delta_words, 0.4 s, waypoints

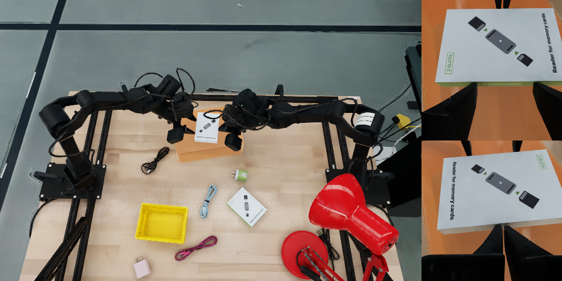R 47 949 500, -70 70 14, 20 0 98, 0. L -60 947 508, 67 74 -6, -9 -1 -100, 49. Camera 1031, 1 90 43, 100 -1 0

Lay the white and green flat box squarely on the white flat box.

R right 8 up 1 near 1 tipright 1 L left 8 up 1 away 1 tipaway 0 open 1
